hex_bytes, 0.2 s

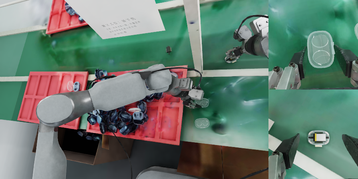R 160 766 379, -18 89 42, 92 0 39, 70. L 1 843 182, 44 89 -13, -29 0 -96, 43. Camera 861, -35 89 29, 93 36 0

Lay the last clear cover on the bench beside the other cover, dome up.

8008008008008008004C87E07F983B800800800B33
